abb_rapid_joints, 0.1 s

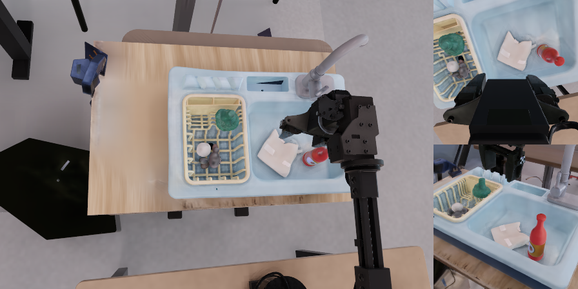R joints -3 -4 1 1 90 13, 296 -13 174, 3 2 -100, -28 -96 -3, 52. Camera 157 245 725, 22 -19 -96, -8 -98 18
MoveAbsJ [-3.3,-3.9,0.6,1.0,89.6,12.9], vmax, fine, tool0;
g_MoveTo 51.8;

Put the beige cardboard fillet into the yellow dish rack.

MoveAbsJ [-3.7,-3.0,7.1,0.0,82.7,21.5], vmax, fine, tool0;
